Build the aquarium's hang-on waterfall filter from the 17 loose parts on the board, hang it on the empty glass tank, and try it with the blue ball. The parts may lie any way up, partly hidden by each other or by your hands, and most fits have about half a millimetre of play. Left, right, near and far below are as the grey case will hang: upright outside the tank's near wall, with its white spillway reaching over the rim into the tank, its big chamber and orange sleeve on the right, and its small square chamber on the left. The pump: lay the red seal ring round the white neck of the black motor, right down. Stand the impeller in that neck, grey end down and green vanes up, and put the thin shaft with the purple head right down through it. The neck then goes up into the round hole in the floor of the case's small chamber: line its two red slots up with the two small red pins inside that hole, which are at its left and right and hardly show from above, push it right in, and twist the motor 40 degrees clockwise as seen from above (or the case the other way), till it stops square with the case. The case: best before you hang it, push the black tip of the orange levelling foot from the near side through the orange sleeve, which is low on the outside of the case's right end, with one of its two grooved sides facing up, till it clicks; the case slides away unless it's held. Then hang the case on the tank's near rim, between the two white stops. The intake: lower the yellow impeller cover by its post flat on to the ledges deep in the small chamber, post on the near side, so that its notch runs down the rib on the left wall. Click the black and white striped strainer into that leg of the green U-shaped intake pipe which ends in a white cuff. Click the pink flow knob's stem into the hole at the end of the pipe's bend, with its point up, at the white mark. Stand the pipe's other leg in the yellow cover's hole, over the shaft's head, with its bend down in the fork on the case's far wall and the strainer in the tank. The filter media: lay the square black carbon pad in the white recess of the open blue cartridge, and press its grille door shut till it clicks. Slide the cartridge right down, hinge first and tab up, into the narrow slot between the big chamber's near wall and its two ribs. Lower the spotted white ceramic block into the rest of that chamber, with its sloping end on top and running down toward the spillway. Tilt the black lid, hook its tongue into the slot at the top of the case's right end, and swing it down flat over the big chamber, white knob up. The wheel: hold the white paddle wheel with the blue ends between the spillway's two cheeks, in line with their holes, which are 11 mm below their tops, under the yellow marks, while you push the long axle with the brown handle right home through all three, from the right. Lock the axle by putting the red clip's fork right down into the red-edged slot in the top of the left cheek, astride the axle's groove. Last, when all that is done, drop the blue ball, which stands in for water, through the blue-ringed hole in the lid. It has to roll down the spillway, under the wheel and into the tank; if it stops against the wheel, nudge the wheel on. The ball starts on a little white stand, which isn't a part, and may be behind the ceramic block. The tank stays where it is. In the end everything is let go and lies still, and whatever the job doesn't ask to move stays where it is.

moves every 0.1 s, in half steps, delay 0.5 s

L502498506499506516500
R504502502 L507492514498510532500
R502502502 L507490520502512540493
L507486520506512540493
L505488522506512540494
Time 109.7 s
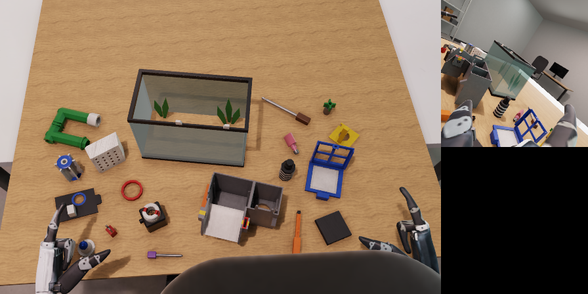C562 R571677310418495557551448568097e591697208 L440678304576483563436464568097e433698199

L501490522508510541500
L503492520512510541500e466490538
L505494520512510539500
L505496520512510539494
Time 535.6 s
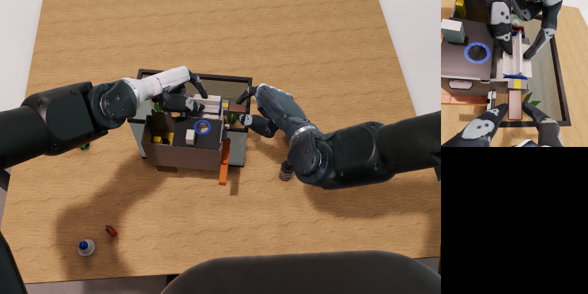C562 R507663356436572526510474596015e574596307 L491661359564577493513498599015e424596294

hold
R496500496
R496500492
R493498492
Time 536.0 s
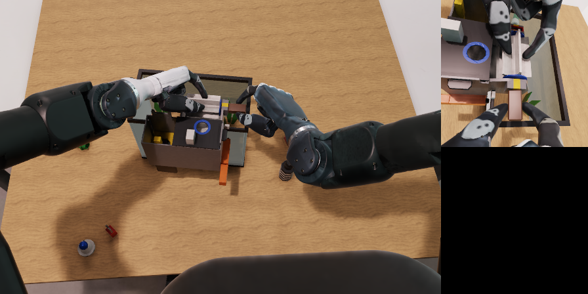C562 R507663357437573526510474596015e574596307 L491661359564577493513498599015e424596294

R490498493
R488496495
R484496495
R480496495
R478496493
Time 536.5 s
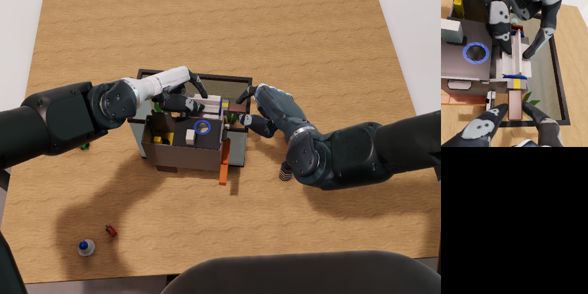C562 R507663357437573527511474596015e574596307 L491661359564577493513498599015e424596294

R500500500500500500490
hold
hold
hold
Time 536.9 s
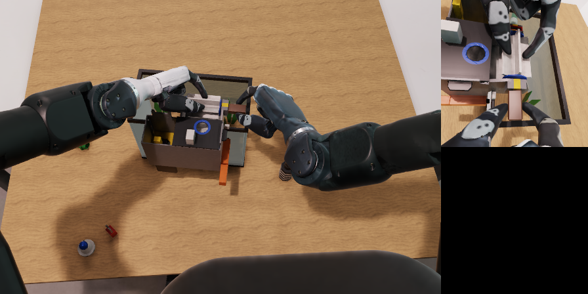C562 R507663356438573528512474596015e573596307 L491661359564577493513498599015e424596294

R498498500500500500525
R498498500500500500525
R498500500500500500516
R502504498500500498506
R502504498
R502504498
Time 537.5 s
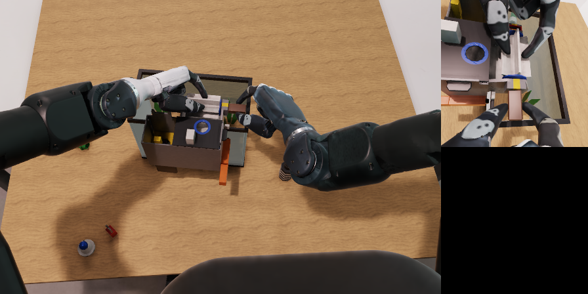C562 R507663357438573528512474596016e573595307 L491661359564577493513498599015e424596294

R502504498
R502504498
hold
hold
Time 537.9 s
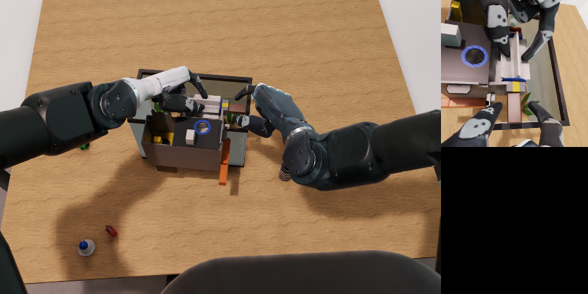C562 R506663357438573528512473596031e573595307 L491661359564577493513498599015e424596294

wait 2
R522466495 L480466501
R541430490 L460432502502498500500
R536418504510494497500 L445438489504496498508
R523428517518488493500 L440466468504494498508
R511448519517486491500e507460478 L439494454500496500506
R507460514517486489500e499468482 L439500454502496500509
R499460510519482491500 L439496456502496498509
R494460506516482493500 L439498452502496498506
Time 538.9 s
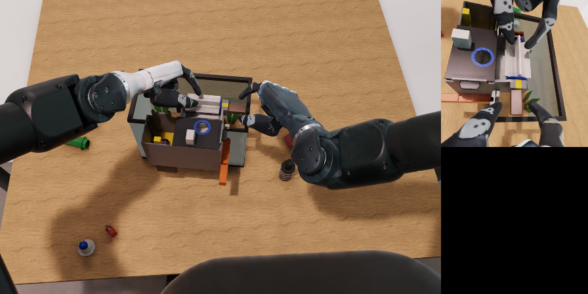C562 R509656355438573527510473596031e576590304 L487655359564577493513498599016e421593291

R500468506515484491496 L439500452502496498510
R498470502515484491500 L441500450502496498509
R496472502515484491500 L443500452502494498506
R496478498515484491500 L443500452502494498510
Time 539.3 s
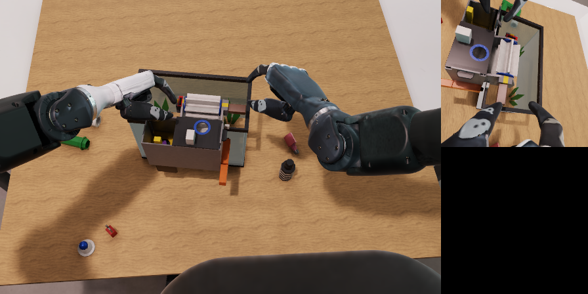C562 R511648357441575528496462592031e578583301 L476653350564576494511498599023e411589283

R494480496517484491500e514500495 L443504452502494498510
R494482494515484491500e518502497 L443504452502494498507
R496488494512484493500 L443506450502494498511
R498494494515484491500 L445506451502494498511
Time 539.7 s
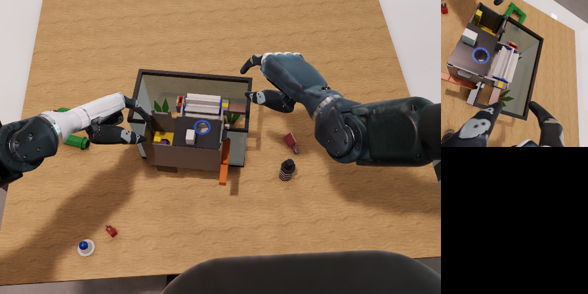C562 R510643357442576528481453586031e579580299 L465655340565576496509498600030e401589273

R496496492515484491500 L445508449500494496506
R493498488513484491500 L445512451502492496500
R491500485515484491500 L445518451502490496500
R487498483515482491500e510506503 L447520449500490496500
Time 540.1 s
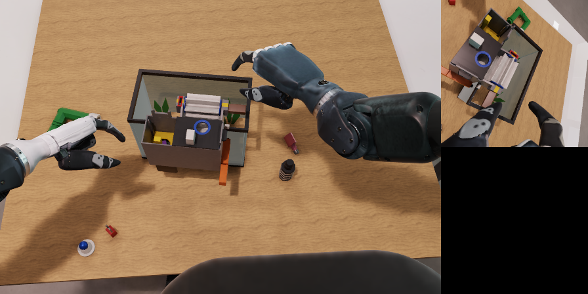C562 R507638356443577530466445576031e580579298 L454656330565576498506498600039e392591261

R479504475517478489500e508510504 L466514470500492498500
R480512469519476487500 L485504489e489516477
R484524469519476485495 Le494512492
R476526466521474485495
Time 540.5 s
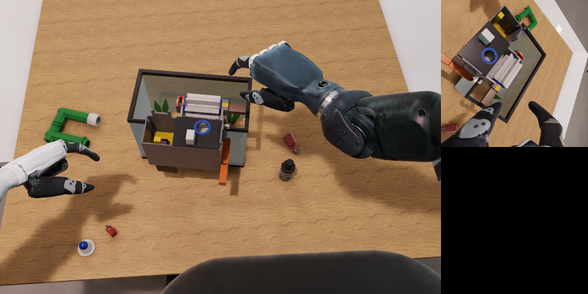C562 R506639354445578531453441566031e580579298 L444659320566575502502496600044e385593249

R470530464521474485500 L498506496
R470536462519474485500e483518515 L500504498
R468542460519474485500e481522517
R470548462519474485500
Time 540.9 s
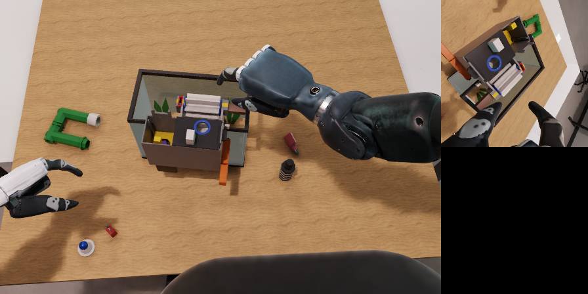C562 R502638348446578533438437547031e580579298 L439660316567574505497496600044e382596240

R466554462519474483494
R460554462521474483494
R456556459519472485500
R454560459517472485500e457534521
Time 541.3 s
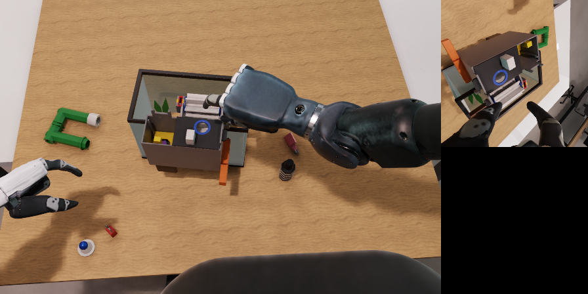C562 R496644341448577536423439520028e575581300 L438661315567574505497496600044e382597240

R470544472511484491500e479532517
R471544476511486491500
R466552474515482487500
R468546474511484489500
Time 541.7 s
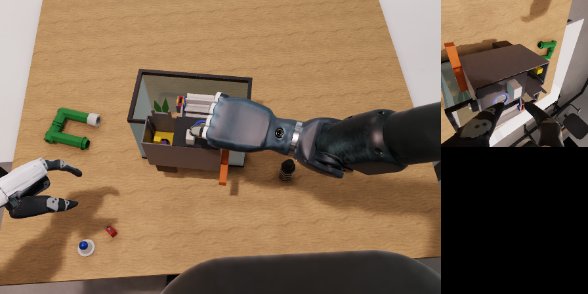C562 R490652335450577539416446499023e569584303 L438661315567574505497496600044e382597240

R464550472511482491500e467536514
R458554471515480489500e465544514
R463552476511484491500
R460554473511484491500
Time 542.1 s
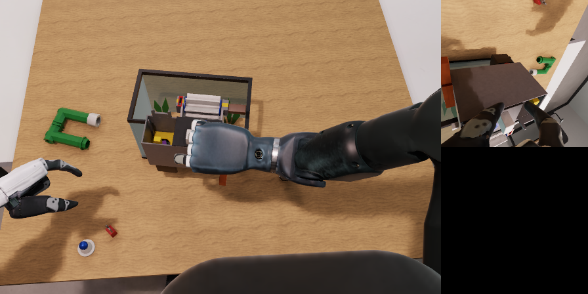C562 R484660329450577541413454481023e563589305 L438661315567574505497496600044e382597240

R454554473515482489500
R454556471513482489500e459544508
R450556469513480489500e465550508
R452558473511484491500
